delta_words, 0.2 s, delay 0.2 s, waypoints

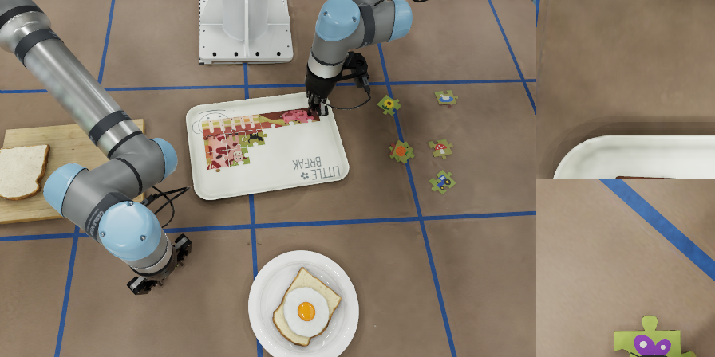R -170 817 145, -1 100 0, 69 0 72, 55. L 158 811 563, 0 100 0, 19 0 -98, 0. Camera 828, 5 91 41, 100 -5 0

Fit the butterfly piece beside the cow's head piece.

R right 2 cw 1 open 1 L right 3 down 1 tipaway 0
